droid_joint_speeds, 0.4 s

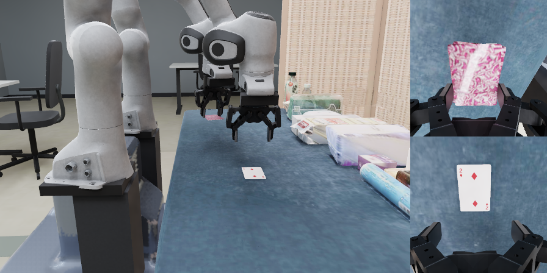R joints 26 1 -20 -155 26 154 28, 400 -193 97, 0 19 -98, -100 0 0, 85. L joints 4 -11 -33 -164 3 146 -3, 294 130 104, -7 19 -98, -95 -31 1, 53. Camera 265 -1096 366, 0 96 -28, 100 -1 -1

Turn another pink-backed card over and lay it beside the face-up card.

[-0.10, -0.20, -0.11, 0.06, 0.49, -0.44, -0.57, 0.00, -0.25, -0.31, 0.49, 0.07, -0.75, -0.19, 0.96, 0.85]
